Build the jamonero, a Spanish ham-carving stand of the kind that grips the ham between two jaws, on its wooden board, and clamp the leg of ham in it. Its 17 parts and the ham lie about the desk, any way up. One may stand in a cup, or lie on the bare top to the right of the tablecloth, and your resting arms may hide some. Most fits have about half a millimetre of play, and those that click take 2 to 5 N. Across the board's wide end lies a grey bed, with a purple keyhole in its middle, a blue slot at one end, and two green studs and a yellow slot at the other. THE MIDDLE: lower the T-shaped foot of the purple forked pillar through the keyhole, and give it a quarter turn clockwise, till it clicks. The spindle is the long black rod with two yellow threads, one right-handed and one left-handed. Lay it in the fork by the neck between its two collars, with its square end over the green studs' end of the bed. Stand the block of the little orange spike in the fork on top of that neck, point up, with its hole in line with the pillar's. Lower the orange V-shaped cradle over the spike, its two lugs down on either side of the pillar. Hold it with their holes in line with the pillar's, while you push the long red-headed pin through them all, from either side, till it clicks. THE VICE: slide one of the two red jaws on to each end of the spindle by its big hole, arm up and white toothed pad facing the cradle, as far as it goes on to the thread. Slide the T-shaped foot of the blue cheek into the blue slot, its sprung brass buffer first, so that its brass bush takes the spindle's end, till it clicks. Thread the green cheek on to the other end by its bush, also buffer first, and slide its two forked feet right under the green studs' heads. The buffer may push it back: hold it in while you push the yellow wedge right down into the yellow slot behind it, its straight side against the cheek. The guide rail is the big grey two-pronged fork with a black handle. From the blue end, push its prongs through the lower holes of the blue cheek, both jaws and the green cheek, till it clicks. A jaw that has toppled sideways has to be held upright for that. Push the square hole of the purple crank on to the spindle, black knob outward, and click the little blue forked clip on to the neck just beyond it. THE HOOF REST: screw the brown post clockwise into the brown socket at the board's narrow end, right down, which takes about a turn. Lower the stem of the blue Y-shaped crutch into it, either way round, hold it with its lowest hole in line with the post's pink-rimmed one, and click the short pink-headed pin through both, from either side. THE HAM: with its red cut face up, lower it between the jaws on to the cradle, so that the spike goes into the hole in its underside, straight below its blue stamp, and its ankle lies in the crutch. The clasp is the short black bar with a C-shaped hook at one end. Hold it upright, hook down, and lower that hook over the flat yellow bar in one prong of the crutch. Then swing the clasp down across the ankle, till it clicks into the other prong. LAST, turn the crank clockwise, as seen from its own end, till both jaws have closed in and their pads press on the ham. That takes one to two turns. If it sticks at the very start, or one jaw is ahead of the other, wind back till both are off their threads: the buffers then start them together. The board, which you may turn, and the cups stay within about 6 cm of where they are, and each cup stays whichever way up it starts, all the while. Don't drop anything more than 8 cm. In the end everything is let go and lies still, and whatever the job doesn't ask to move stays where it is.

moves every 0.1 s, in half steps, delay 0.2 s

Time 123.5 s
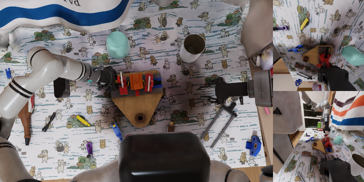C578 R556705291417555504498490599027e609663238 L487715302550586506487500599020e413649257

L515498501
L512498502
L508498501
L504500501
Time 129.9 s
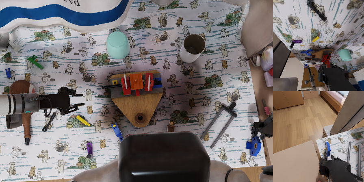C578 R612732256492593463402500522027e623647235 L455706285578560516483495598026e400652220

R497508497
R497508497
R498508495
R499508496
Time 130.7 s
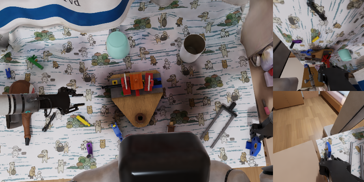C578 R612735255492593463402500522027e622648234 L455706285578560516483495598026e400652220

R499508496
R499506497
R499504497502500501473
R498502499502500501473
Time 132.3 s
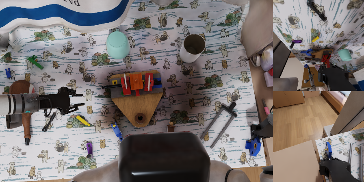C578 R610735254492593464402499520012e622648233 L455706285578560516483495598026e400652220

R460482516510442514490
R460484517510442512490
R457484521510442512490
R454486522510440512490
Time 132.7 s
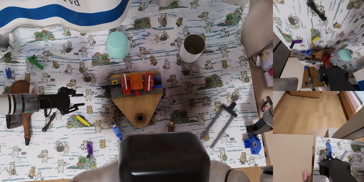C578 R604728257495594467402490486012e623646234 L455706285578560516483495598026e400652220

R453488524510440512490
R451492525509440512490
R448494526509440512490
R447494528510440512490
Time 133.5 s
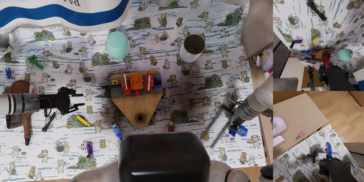C578 R583724266502598481456483412012e620647246 L455706285578560516483495598026e400652220

R444498533512440508490
R444500533512440507490
R443502535512440507490
R445502535512440507490
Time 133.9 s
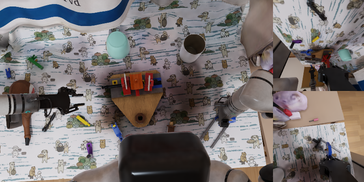C578 R574724271502599488493488401012e616647253 L455706285578560516483495598026e400652220

R445502535513440505490
R447502534513440505490
R447502534514438503490
R449502535514440503490
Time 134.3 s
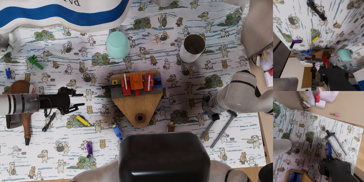C578 R562725278502600498542498409012e610648262 L455706285578560516483495598026e400652220

R449502535515440501490
R453504536517442500490
R453504536517442500490
R456504535517442500490
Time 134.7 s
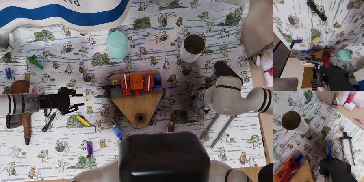C578 R553726285499600509577506436012e605647268 L455706285578560516483495598026e400652220

R459506536518442496490
R462506535519442494490
R462504535521442495490
R464504536521444495490
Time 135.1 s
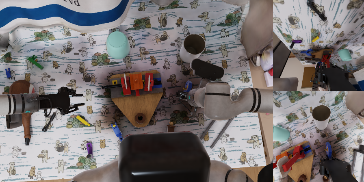C578 R545727291495598519596509475012e601645273 L455706285578560516483495598026e400652220

R468504535524444492490
R472504537525444490490
R464510523517460493490
R457516514511478498490
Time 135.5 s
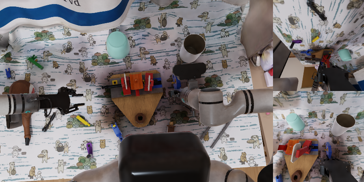C578 R538729298490594531598504518012e598644276 L455706285578560516483495598026e400652220

R470512506504490499490
R487504502
hold
hold
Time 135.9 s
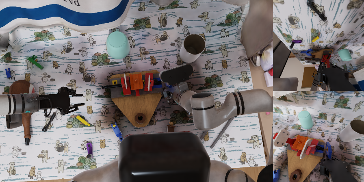C578 R532731300487592536594500533012e594645277 L455706285578560516483495598026e400652220

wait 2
R496498501
R494498500503498499490
R494500500
R494500498
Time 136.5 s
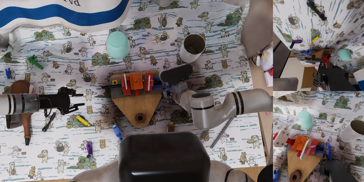C578 R532731300487592536594500533012e593645278 L455706285578560516483495598026e400652220

R494500500
R496502501
R497504501
R498502499
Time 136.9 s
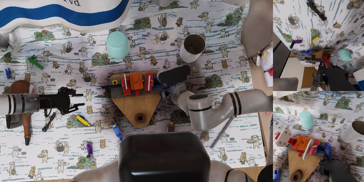C578 R531731300487592537594500534012e592646278 L455706285578560516483495598026e400652220

R497502501
R496500501
R496500501
R495500502500502500490
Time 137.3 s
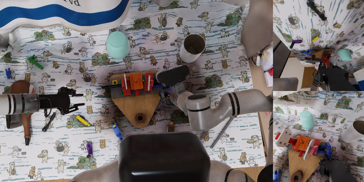C578 R530731300487592537594500533012e591646278 L455706285578560516483495598026e400652220

R496500505500504500490
R495500502500508500490
R493498502500510500490
R493498502500508500490
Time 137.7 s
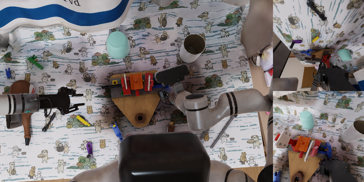C578 R529732300488592537595500531012e590647278 L455706285578560516483495598026e400652220

R493498502502508501490
R491498501502508501490
R491498501502508501490
R491498501500506500490
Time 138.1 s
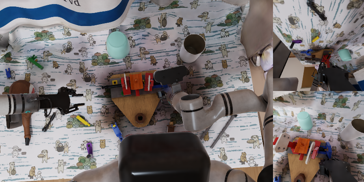C578 R528732300491592537597499525012e587648279 L455706285578560516483495598026e400652220

R491498501499506502490
R489498500501508503490
R487498500501508503490
R489498500
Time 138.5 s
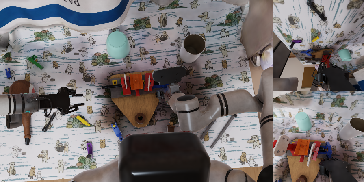C578 R528732300493592537598499520012e584650279 L455706285578560516483495598026e400652220

R489498500502504501490
R491498501502506501490
R489498500500506500490
R489498500
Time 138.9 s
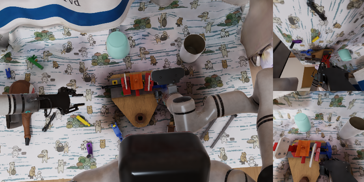C578 R527732299494592538599499516012e582651278 L455706285578560516483495598026e400652220

R489498500
R489498500
R489498500
R489498500
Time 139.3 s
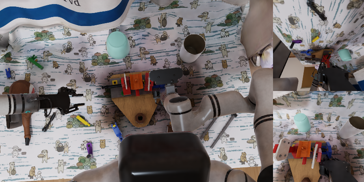C578 R525732299496592538599499513012e580652279 L455706285578560516483495598026e400652220

R491498501
R494498500
R496498501
R496498501
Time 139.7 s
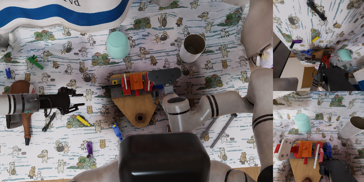C578 R524732299496592538599499513012e579652279 L455706285578560516483495598026e400652220

R496498501
R496498501
R496498501
R496498501
hold
R500500500
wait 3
R500500500500500500514
R500500500500500500509
R502502501500500500507
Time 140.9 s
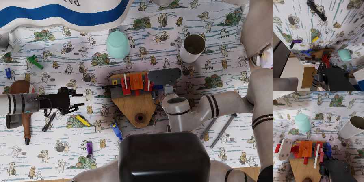C578 R524731299496592538599499513012e579652279 L455706285578560516483495598026e400652220

R509504499
R511504498
R511504498
R511506498
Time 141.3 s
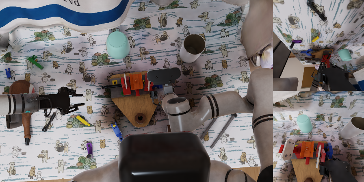C578 R523731299494592539599501514020e579652279 L455706285578560516483495598026e400652220

R511506498
R511506498
R511504498
R511504500
R509504499
R509504499
R508504501
R508504501
R509502499
R509502499
R509502499
R508504501
R509504499
R509504499
R509502499
R506502500
R506502500
R508502501
R508502501
R508502501
R512484491499502496500
R515464482498502495500
R530456481495486492500
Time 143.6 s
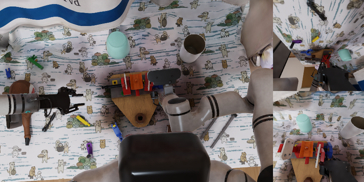C578 R524731299495592538599500514020e579651279 L455706285578560516483495598026e400652220

R552460487490470488500
R565470496488458487500
R563478501485452488500
R557488506484452490500
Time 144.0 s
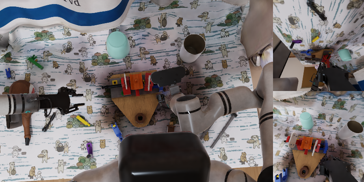C578 R529723295494594532595496530020e584645281 L455706285578560516483495598026e400652220

R548492509486452493500
R538500512487452495480
R529506515487452495480
R515512516486452497490
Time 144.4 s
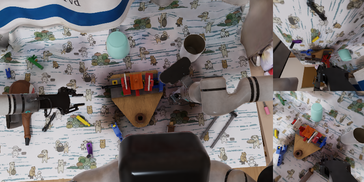C578 R538721295490598519575495565016e597632281 L455706285578560516483495598026e400652220

R505516517485452499500
R493522521487452502500
R484526522488450504500
R470534519487450508500
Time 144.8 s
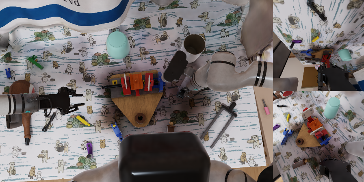C578 R540723298487599507549500587000e600627281 L455706285578560516483495598026e400652220

R463538521487450508500
R450542522488450510500
R442546520488450510500
R460530505491472507500
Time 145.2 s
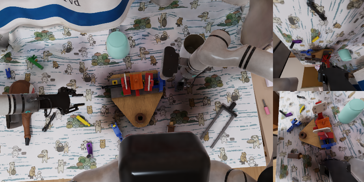C578 R535730305482598492506509599000e592632284 L455706285578560516483495598026e400652220

R480510491493494502500
R498502493
hold
R499500496
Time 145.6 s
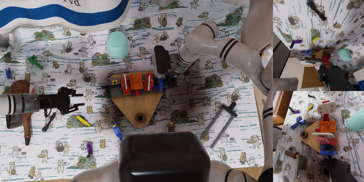C578 R529735307481597485489513598000e581637286 L455706285578560516483495598026e400652220

hold
hold
hold
hold
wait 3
